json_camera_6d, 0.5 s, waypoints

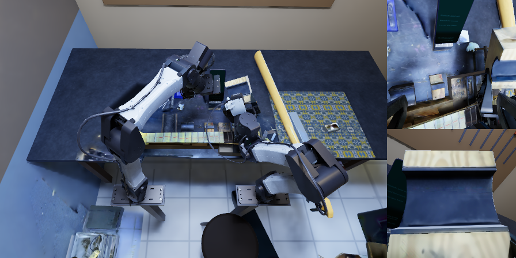R 193 -122 849, 9 -85 52, 87 -19 -45, 86. L 47 -144 806, 36 11 92, 93 -10 -35, 97. Camera 873, 1 -49 -87
{"right": {"position": [0.193, -0.122, 0.849], "rotation": [-0.484, -0.494, -0.722, 0.871, -0.190, -0.453], "gripper": 0.086}, "left": {"position": [0.047, -0.144, 0.806], "rotation": [-0.058, -0.989, 0.139, 0.930, -0.104, -0.354], "gripper": 0.097}}

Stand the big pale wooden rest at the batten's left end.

{"right": {"position": [0.193, -0.122, 0.849], "rotation": [-0.483, -0.494, -0.723, 0.871, -0.190, -0.453], "gripper": 0.067}, "left": {"position": [0.104, -0.180, 0.772], "rotation": [-0.139, -0.986, 0.094, 0.759, -0.167, -0.629], "gripper": 0.098}}
